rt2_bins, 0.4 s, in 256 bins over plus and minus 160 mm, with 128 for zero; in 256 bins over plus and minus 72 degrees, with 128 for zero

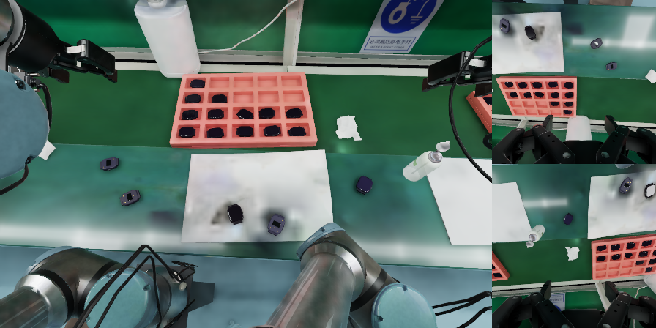R 371 -321 418, 47 2 -88, 5 100 5, 88. L 369 326 424, 44 -2 -90, -3 100 -4, 88. Camera 40 18 745, 45 4 -89, 5 -100 -2

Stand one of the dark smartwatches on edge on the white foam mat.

0 121 120 74 155 139 96 0 111 153 48 117 164 138 0
